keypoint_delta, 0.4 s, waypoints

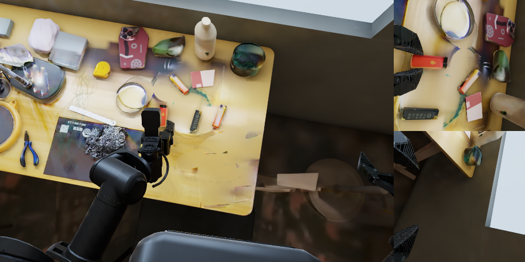R 496 764 111, -18 59 79, 97 -1 23, 95. L -116 901 205, 1 79 61, 100 0 -2, 26. Camera 928, 0 98 19, 100 0 0

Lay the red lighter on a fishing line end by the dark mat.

L457486431535499479592499495
